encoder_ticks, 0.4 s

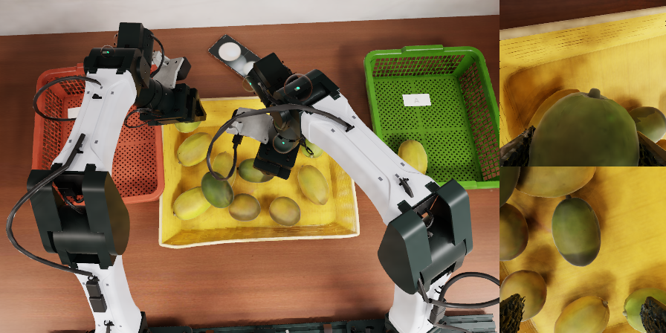R joints 30 114 101 -70 -6 -39, 344 -25 145, 5 16 -99, 94 -33 -1, 79. L joints -5 122 107 -66 25 2, 439 143 132, 10 -43 -90, -17 -89 41, 57. Camera 41 24 898, 35 0 -94, -4 -100 -1
2393,3343,3197,1247,1980,1601,79,1995,3438,3263,1296,2330,2067,57

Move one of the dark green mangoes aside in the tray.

2407,3359,3219,1244,1989,1629,80,2020,3407,3271,1277,2390,2013,52
